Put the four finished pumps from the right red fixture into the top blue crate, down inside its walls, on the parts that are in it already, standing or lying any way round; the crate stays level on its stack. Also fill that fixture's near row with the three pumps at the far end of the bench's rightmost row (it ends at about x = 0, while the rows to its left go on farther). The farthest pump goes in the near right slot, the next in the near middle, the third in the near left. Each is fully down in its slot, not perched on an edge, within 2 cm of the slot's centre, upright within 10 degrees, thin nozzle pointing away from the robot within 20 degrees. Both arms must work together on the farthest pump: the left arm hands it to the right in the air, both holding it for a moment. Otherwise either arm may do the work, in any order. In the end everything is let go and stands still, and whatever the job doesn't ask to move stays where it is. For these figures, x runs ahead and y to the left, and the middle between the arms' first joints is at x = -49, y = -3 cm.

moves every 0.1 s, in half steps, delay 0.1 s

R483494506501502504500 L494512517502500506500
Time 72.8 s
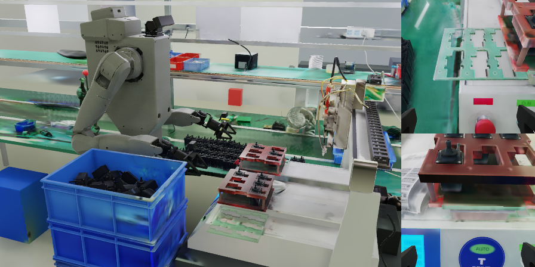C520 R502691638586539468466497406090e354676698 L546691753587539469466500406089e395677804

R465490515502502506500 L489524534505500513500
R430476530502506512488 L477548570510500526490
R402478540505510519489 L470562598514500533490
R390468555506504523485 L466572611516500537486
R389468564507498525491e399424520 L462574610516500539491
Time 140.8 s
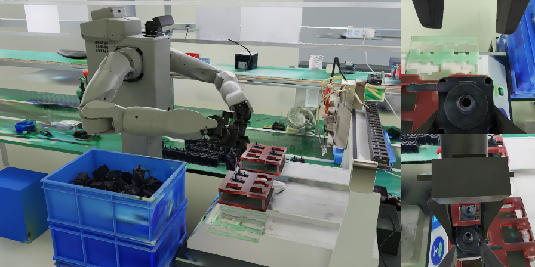C520 R528643603533557575592499461021e404615583 L530664609476572435406499534042e531619752

hold
R504516511500498500500
R511532524500494500500
R512544532
R513546536
R508530523
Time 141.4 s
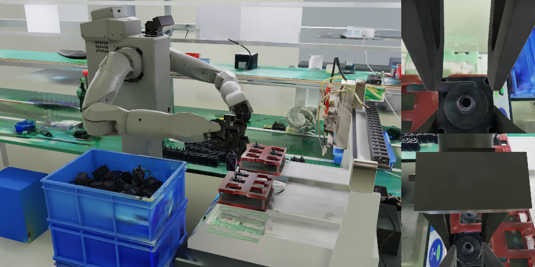C520 R530650608531558576593499463021e406617584 L530664609476572435406499534042e531619752

R505516513
R502504506
hold
R501500502500498500479
R500500500500500500479
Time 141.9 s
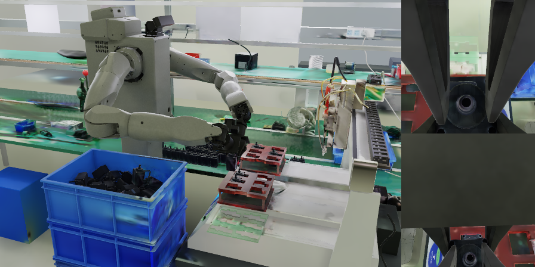C520 R531652610531558576593499463010e407619585 L530664609476572435406499534042e532619752

R503498501500500500491
R500500500501500502491
R500498500500500500492
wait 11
L501500502500500500517
L500500500500500500517
L500500500500500500514
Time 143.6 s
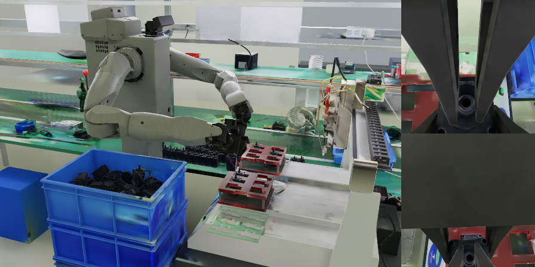C520 R531653610530558576593499464010e407619585 L530664609476572435406499534056e532619752

hold
hold
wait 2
L508492516
L512484532
L523470562
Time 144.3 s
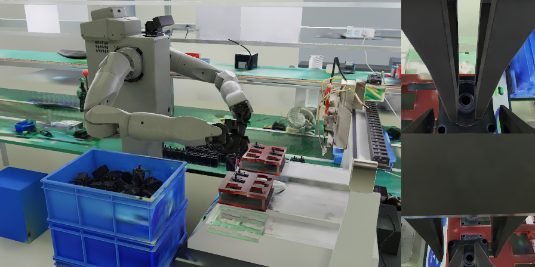C520 R531653610530558576593499464010e407619585 L530663611476572435406500535057e533618757

L530460583
R501520502501504502492 L524456600
R501540504499508503492 L517458604
R499550496 L504468599
R497550491 L502474591
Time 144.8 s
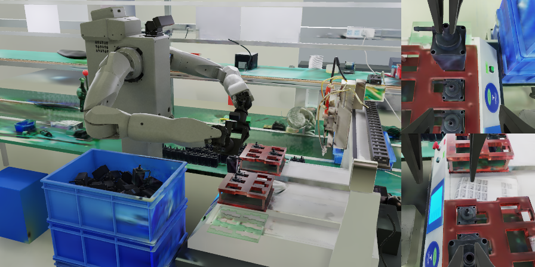C520 R531658610533558574592499460010e406620585 L533655634475572435406499535057e538615776

R500534487 L501478568
R501522491 L501482549
R502512493 L504490522e507478525
R502514493 L500492506e508474510
R500512496 L502494499
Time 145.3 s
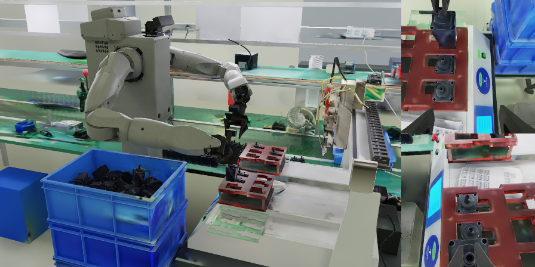C520 R531664607533558574592500460010e407622586 L533652645476572435406499534057e539613788

R498508501 L499496498
R499504503 L497502499
L497504499
L498504501
hold
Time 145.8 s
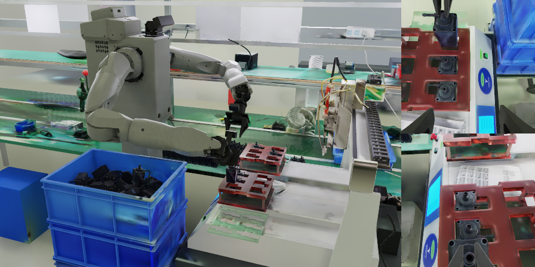C520 R531664606533558574592500460010e407622586 L534651644476572435406500534057e540611788

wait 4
R499504498
R500510496
R502512495
R502514493
R502512493
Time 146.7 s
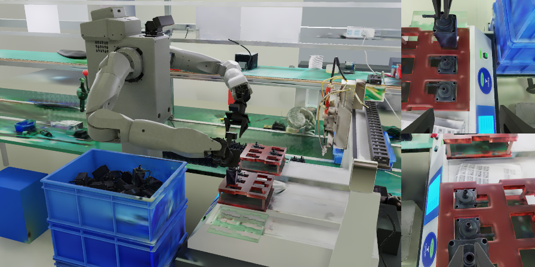C520 R531667605532559574592500460010e408623586 L533651644476572435406500534057e540611788

R502510493
R500512496
R500514500
R500516500
R500518500
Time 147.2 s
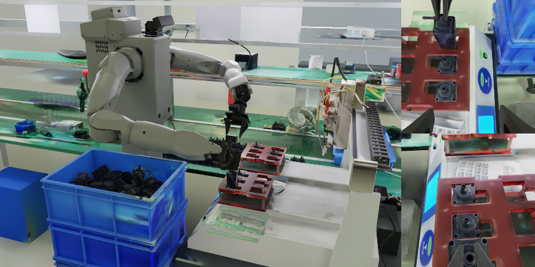C520 R531669605532559574592500461010e409624587 L533651644476572435406500534057e540611788

R500516500
R502516499
R502514499
R502516499
R502516499
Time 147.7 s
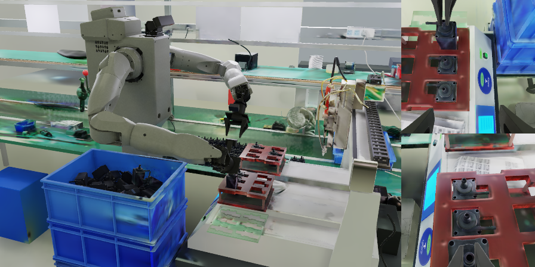C520 R531673605532559575592500461010e409626588 L533651644476572435406500534057e540611788

R502516499
R503516501
R502516499
R502516499
R502516499
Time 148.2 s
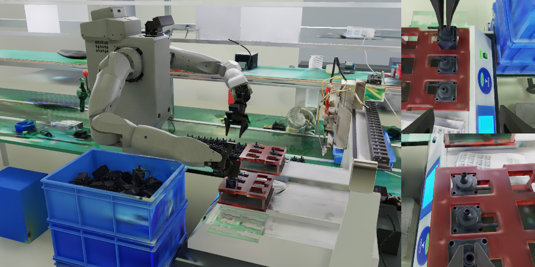C520 R531677605532559575592500461010e410627588 L533651644476572435406500534057e540611788

R502514499
R502514499
R502516499
R502516499
R501516502
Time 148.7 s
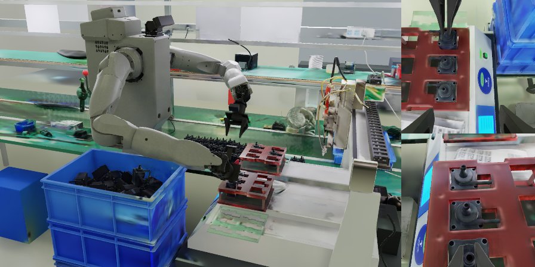C520 R531680605532559575592500461010e410628589 L533651644476572435406500534057e540611788

R500516500
R502514499
R502516499
R503516501
R503516501
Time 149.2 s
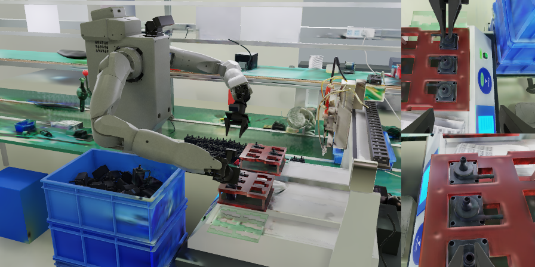C520 R531684605532559575592500461010e411630590 L533651644476572435406500534057e540611788

R501516502
R502516499
R502520499
R503518501
R500500500500500500492
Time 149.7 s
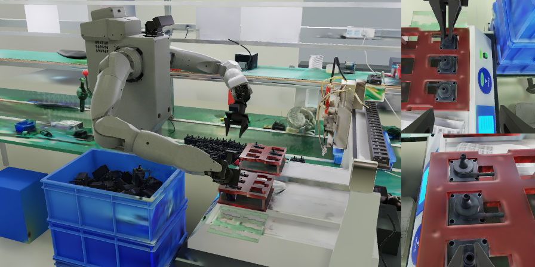C520 R531685605532557576592500461010e412630590 L533651644476572435406500534057e540611788

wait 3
R500502500500500500522
R500502500500500500522
R500502500500500500517
hold
hold
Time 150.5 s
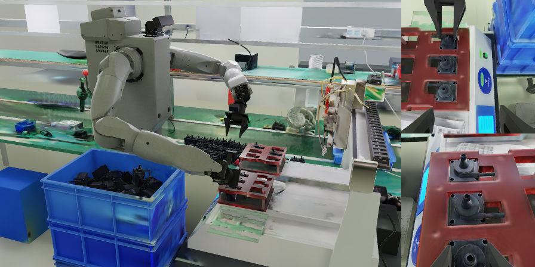C520 R531685605532557576592500462030e411630590 L533651644476572435406500534057e540611788

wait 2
R498488494
R495474487
R488448474
R484426461
R487416454
R489422457
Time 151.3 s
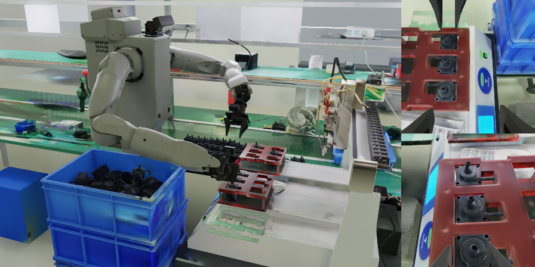C520 R529675600531557576592500462030e409627588 L533651644476572435406500534057e540611788

R490446472
R491464482
R494480489
R497490497
R498496501
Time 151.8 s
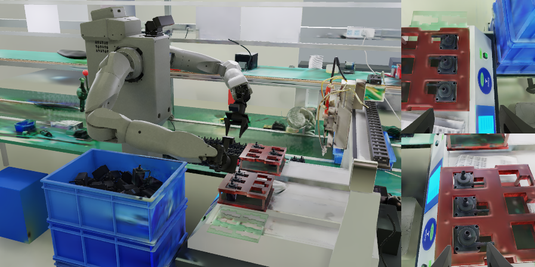C520 R528666595532558575592499461030e407622586 L533651644476572435406500534057e540611788

R498496501
hold
hold
hold
hold
